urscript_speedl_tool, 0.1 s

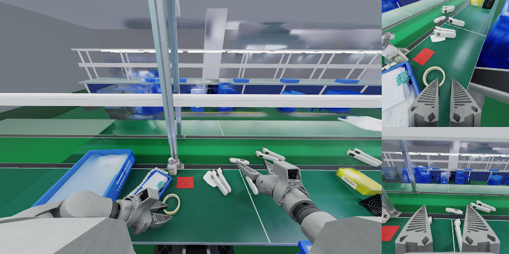R 289 416 335, 0 37 93, 100 -3 1, 119. L -105 579 196, 50 82 28, 50 0 -87, 38. Base. Camera 642, 0 54 84, 100 0 0

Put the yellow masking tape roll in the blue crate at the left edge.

speedl(in_tool([0.000, 0.000, 0.000, 0.00, 0.00, 0.00]), a=5) # right
rq_move(3) # right
speedl(in_tool([0.010, 0.031, 0.056, -0.04, 0.03, 0.00]), a=5) # left
rq_move(171) # left
set_base([0.000, 0.000, 0.00])
